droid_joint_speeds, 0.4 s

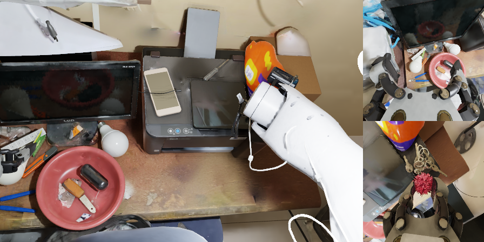R joints 60 -75 -85 -89 97 36 18, 531 -376 254, 34 -32 -89, -59 -80 6, 38. L joints 69 -54 -86 -135 56 21 -80, 461 244 305, 82 -12 -56, -15 -99 -1, 121. Camera 144 5 1037, 44 -18 -88, -8 -98 16

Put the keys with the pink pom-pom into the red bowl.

[0.16, -0.07, 0.09, -0.25, -0.21, -0.22, 0.04, 1.00, 0.00, 0.00, 0.00, 0.00, 0.00, 0.00, 0.00, 0.00]
